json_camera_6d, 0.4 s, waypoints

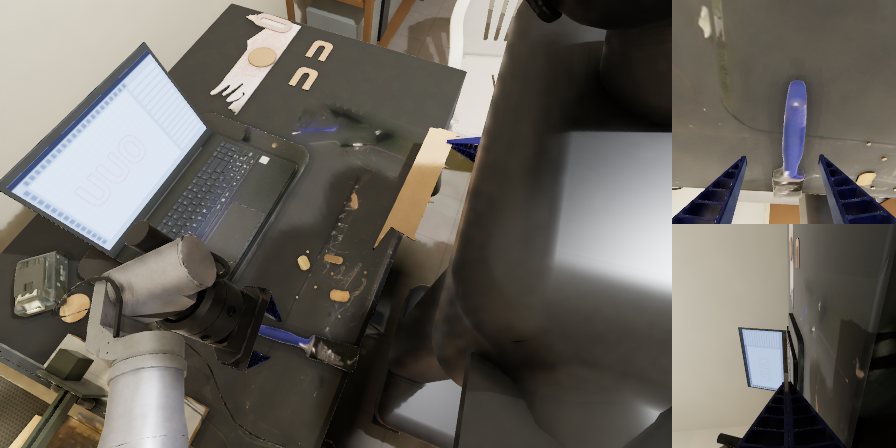R 256 -181 789, -92 -31 22, 5 47 88, 3. L -118 205 639, 30 49 82, 24 -87 43, 65. Camera 698, 0 -44 -90
{"right": {"position": [0.256, -0.181, 0.789], "rotation": [0.377, -0.828, 0.414, 0.052, 0.465, 0.884], "gripper": 0.003}, "left": {"position": [-0.118, 0.205, 0.639], "rotation": [-0.924, -0.070, 0.377, 0.242, -0.870, 0.430], "gripper": 0.065}}

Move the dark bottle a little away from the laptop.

{"right": {"position": [0.256, -0.181, 0.789], "rotation": [0.379, -0.828, 0.414, 0.053, 0.466, 0.883], "gripper": 0.000}, "left": {"position": [-0.109, 0.205, 0.654], "rotation": [-0.908, -0.040, 0.418, 0.236, -0.871, 0.430], "gripper": 0.050}}
